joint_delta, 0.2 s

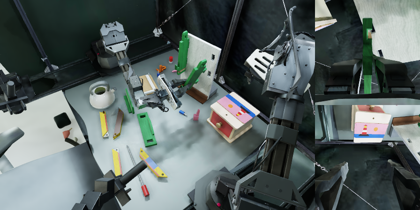R joints -55 -40 11 1 89 27, 175 -333 367, 39 29 -87, -21 95 22, 61. L joints -8 46 -23 86 95 87, 140 -69 196, 100 -3 -2, 4 94 34, 12. Camera -311 -529 794, 35 55 -76, 84 -55 -1

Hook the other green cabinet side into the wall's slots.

R497521503498496501501 L534555403497531448488
